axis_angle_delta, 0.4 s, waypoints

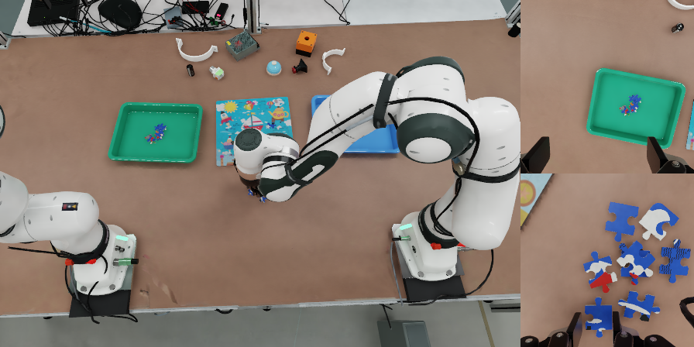R 182 35 21, 0 0 -100, -81 -59 0, 32. L 530 491 506, 0 4 -100, 10 -99 -4, 90. Camera -233 9 1076, 41 0 -91, -4 -100 -1

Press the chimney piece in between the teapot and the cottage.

right position: 0.0 0.0 -0.9; rotation: 0.57 0.77 -0.29 0.3; gripper: 3.2
left position: 0.0 0.0 0.0
